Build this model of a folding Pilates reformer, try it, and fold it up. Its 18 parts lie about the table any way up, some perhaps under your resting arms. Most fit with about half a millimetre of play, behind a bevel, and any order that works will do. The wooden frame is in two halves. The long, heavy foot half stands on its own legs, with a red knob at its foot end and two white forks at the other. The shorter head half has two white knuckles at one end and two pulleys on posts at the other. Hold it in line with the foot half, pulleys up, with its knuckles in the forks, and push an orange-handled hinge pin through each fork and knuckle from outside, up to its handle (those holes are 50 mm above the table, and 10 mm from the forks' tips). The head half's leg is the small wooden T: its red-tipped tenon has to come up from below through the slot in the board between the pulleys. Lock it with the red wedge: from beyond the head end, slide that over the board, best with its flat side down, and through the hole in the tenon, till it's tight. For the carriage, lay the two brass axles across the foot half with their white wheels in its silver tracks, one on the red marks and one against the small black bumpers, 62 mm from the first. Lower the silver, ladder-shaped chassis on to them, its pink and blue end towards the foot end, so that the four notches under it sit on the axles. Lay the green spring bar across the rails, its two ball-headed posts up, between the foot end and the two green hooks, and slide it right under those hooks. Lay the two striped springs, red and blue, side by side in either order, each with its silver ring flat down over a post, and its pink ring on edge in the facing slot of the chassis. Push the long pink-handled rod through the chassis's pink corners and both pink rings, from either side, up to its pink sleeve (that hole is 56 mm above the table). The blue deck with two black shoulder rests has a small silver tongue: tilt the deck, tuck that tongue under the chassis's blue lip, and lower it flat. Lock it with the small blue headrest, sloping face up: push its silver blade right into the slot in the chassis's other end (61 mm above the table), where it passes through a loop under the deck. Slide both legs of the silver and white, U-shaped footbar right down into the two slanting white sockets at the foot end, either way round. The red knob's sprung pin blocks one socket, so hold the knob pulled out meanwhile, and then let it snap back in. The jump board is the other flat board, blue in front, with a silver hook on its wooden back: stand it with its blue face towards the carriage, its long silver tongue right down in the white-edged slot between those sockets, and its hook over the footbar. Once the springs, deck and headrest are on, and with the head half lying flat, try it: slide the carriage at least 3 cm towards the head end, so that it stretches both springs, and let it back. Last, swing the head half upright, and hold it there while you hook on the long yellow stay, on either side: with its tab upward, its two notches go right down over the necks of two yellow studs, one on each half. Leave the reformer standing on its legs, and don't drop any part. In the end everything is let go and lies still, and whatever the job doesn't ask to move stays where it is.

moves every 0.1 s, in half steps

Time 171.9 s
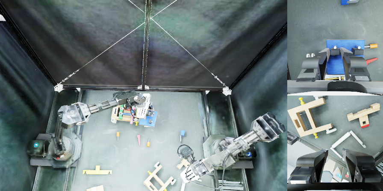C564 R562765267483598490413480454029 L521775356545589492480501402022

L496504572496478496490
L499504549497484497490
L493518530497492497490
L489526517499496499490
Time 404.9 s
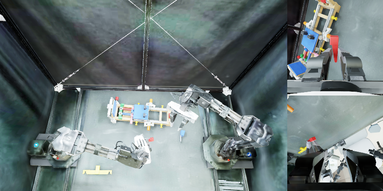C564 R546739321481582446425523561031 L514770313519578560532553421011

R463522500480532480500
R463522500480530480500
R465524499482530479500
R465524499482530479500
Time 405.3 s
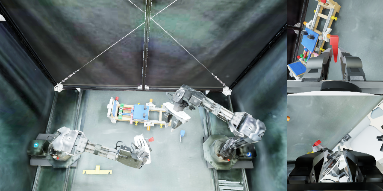C564 R538744321482577439445543571031 L514770313519578560532553421011

R465524499482530479500
R465524499480530477500
R467524499482530476500
R467526499482530476500
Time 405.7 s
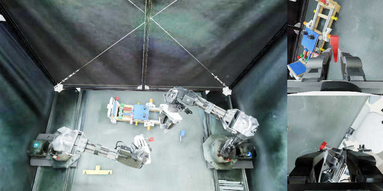C564 R533749321482573435464557574031 L514770313519578560532553421011

R469526497482528476500
R469526497482528476500
R470526496482528476500
R472526497480528475500
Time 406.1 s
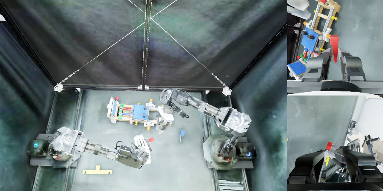C564 R527755321481569430487569571031 L514770313519578560532553421011

R483514497487518484500
R486512497489516486500
R483512497490516484500
R484512496490516484500
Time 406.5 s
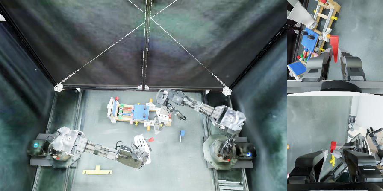C564 R524758321481566427503574567031 L514770313519578560532553421011

R490506496494510492500
R492504497494510492500
R492502497494510492500
R492506497493510490500
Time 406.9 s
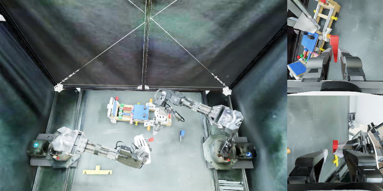C564 R522761320481564426511576564031 L514770313519578560532553421011

R492506497493510490500
R489504497493512490500
R493500499496508493500
R497496497
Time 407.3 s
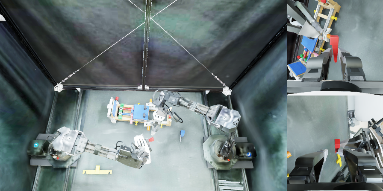C564 R521763320481563425519578560031 L514770313519578560532553421011

R501492499
R501492499
R501492499
R501494499
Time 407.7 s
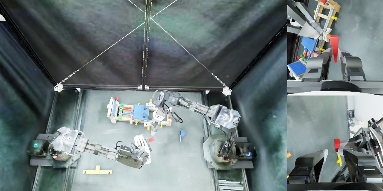C564 R521763320481563425519578560031 L514770313519578560532553421011

R501492499
R501492499
R501494499
R501496499
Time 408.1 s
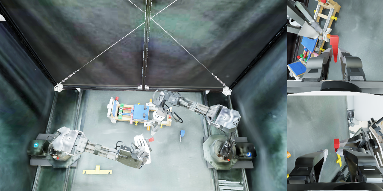C564 R521762320481563425519578560031 L514770313519578560532553421011

R501496499
hold
hold
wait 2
R499508490499500501500
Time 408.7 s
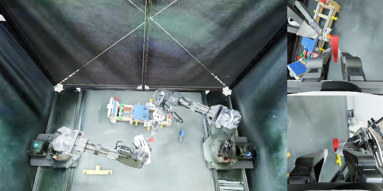C564 R521762320480563425519578560031 L514770313519578560532553421011

R497514480497500503500
R497520475
R499520476499498504500
R499516482
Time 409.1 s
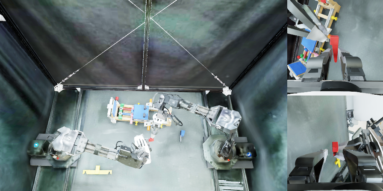C564 R520764316479562424518579559031 L514770313519578560532553421011

R497514486
R497514486
R497514486
R499512487
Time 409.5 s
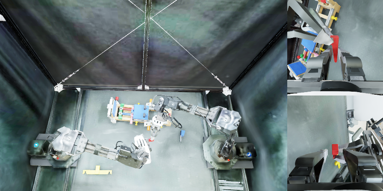C564 R519766314479562424518579559031 L514770313519578560532553421011

R499512490
R497510492
R499508496
R500506497
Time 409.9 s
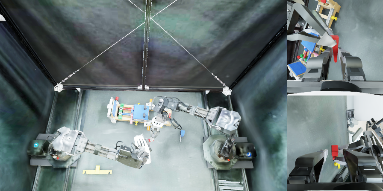C564 R519767313479562424518579559031 L514770313519578560532553421011

R501506499
R501506499
R500506500
R500504500
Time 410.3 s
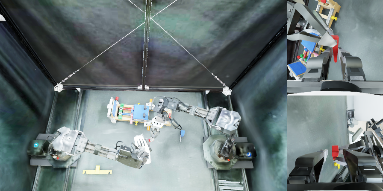C564 R519767313479562424517579559031 L514770313519578560532553421011

R500504500500500500469
R500502500500500500469
R500502500499500499483
R501502499499500499488
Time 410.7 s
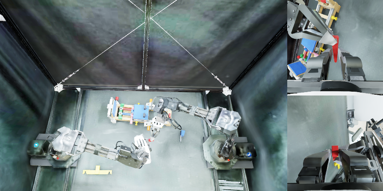C564 R519767312479561424517579559014 L514770313519578560532552421011

R500502500500500500488
R500502500500500500488
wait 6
L500500500500500500515
L500500500500500500515
L500500500500500500511
hold
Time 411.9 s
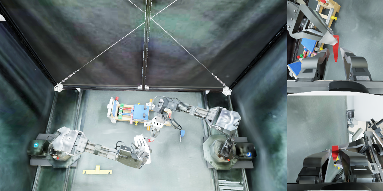C564 R519767312479561424517579559014 L514770313519578559532552421024

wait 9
L497492494
L494482486
L494468477
L490460470
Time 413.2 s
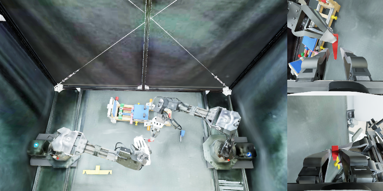C564 R519767312479561424517579559014 L513768311518578560532553422024

L490456470
L492458472
L494470483
L496482493
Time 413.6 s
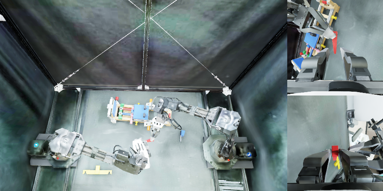C564 R519767312479561424517579559014 L512763307518578560532553422024

R513506527508506508490 L499490499
R524514555516510518490 L497494500
R523508551514510514490 L499494499
R528504559518512516490 L500492500
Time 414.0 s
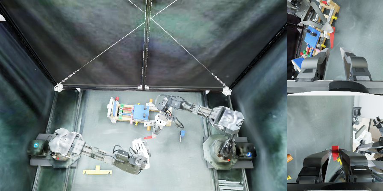C564 R522770318472565429513576564013 L512762307518578560532553421024

R538508564521512518490 L500496500
R537508559520512517490 L499496501
R542512562523512514490
R548516562527510516490
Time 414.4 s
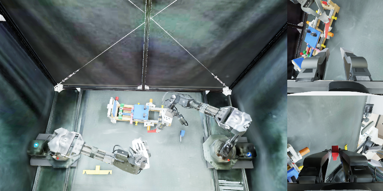C564 R528772328462570439509568573013 L512761307519578560532552421024

R544514555523510514490
R549514558524510513490
R555518558528510511490
R551516551527510510490
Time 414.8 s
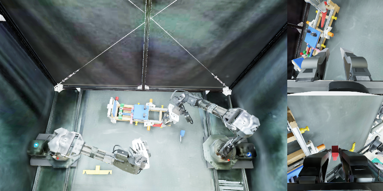C564 R536775337454575452506557582013 L512761307519578560532552421024

R555518550527508510490
R562520548530506507490
R559520545525508506490
R564520544527506504490
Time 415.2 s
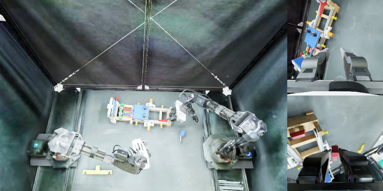C564 R546779345448579467506541591013 L512761307519578560532552421024

R571524542531506503490
R564522538527506501490
R566524535528506500490
R572526533530504499490
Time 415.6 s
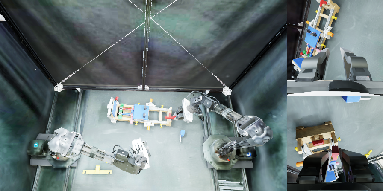C564 R557783351447583483507524597013 L511761307518578560532553421024

R569526530528504497490
R571530526528504494490
R572536521527502493490
R568538520527502493490
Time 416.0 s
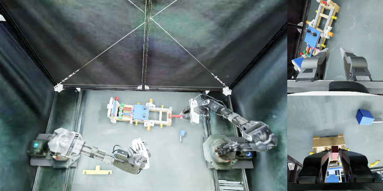C564 R567787355448585496507509599013 L511761307518578560532553421024

R548528514517504494490
R524534507510504496490
R508538506506502497490
R506542506
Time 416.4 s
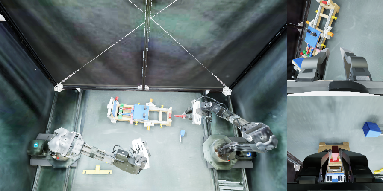C564 R571791357449586503509502600013 L511761307518578560532553421024

R504538501503500497490
R504528499
R497520497
R490512496
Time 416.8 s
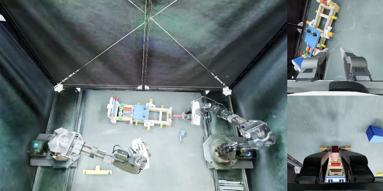C564 R570795357450586505509500600013 L511761307518578560532553421024

R486510497
R484508499
R484508504
R486504506
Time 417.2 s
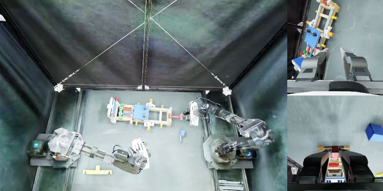C564 R568796356450587504508501600013 L511761307518578560532553421024

R492504506
R497504503
R500504506
R500504506
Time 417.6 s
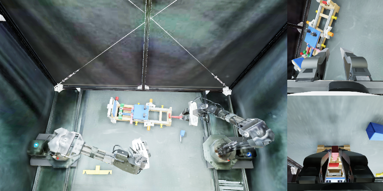C564 R567796356450587504508501600013 L511761307518578560532553421024

R500504506
hold
hold
hold
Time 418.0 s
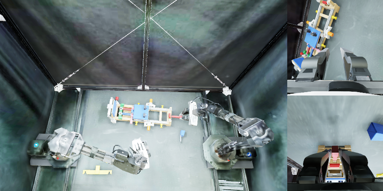C564 R567796357450587504509501600013 L511761307518578560532553421024

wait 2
R497500500
R496498501499502499490
R494498500
R493500499
R492500500
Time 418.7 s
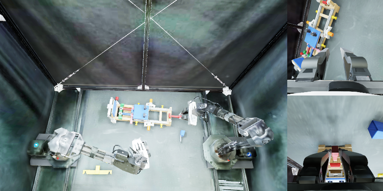C564 R566796357451587504510501600013 L511761307518578560532553421024

R492500500
R492500500
R492498500
R490500501
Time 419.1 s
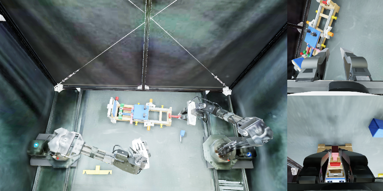C564 R565796357451587504510501600013 L511761307518578560532553421024

R492500500
R494500500
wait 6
R497500500
R496500499
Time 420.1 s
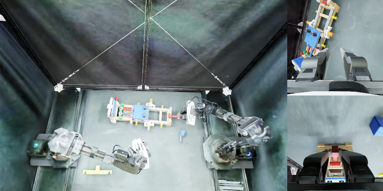C564 R564796357451587504510501600013 L511761307518578560532553421024

R493500501
R490500501
R487500501
R487500501
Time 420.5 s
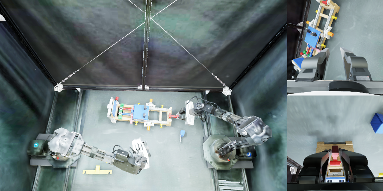C564 R562796357451587504510501600013 L511761307518578560532553421024

R489500500
R489500500
R487500501
R487502501
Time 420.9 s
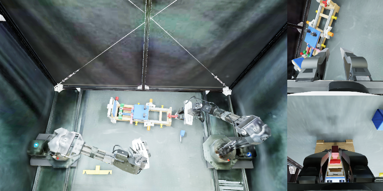C564 R560796358451587504510501600013 L511761307518578560532553421024

R489502500
R487500501
R487498501
R487500501
